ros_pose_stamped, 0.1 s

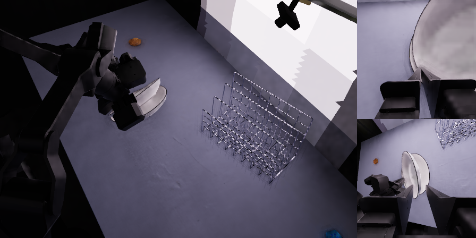R 367 121 158, 45 25 -86, -6 -95 -31, 26. L 407 248 25, 62 -29 -73, -34 -94 8, 0. Camera 159 -441 791, 34 54 -77, 84 -54 0
right_pose: {position: {x: 0.3666, y: 0.1212, z: 0.1581}, orientation: {x: -0.961, y: 0.066, z: -0.225, w: 0.144}}
right_gripper: {position: 0.0264}
left_pose: {position: {x: 0.4067, y: 0.2485, z: 0.0247}, orientation: {x: 0.918, y: -0.149, z: 0.354, w: 0.099}}
left_gripper: {position: 0.0000}

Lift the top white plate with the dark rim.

right_pose: {position: {x: 0.3738, y: 0.1296, z: 0.1529}, orientation: {x: -0.969, y: 0.028, z: -0.212, w: 0.120}}
right_gripper: {position: 0.0263}
left_pose: {position: {x: 0.4037, y: 0.2475, z: 0.0200}, orientation: {x: 0.923, y: -0.148, z: 0.341, w: 0.099}}
